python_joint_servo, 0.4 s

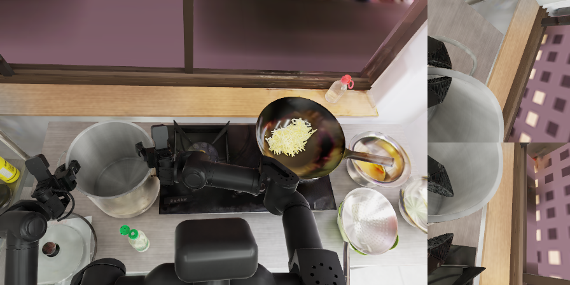R joints -67 -6 84 -87 -102 9 -63, 534 194 309, 70 33 -63, 27 -94 -19, 55. L joints 20 42 35 -121 84 53 33, 454 471 295, 77 11 -63, 29 -94 19, 12. Camera 0 37 1347, 46 -7 -89, -3 -100 7
right.servo_j([-1.163, -0.107, 1.471, -1.521, -1.781, 0.151, -1.093])
right.gripper.move(0.055)
left.servo_j([0.343, 0.736, 0.610, -2.105, 1.466, 0.932, 0.572])
left.gripper.move(0.012)

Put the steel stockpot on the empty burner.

right.servo_j([-1.152, -0.098, 1.482, -1.501, -1.768, 0.141, -1.077])
left.gripper.move(0.000)
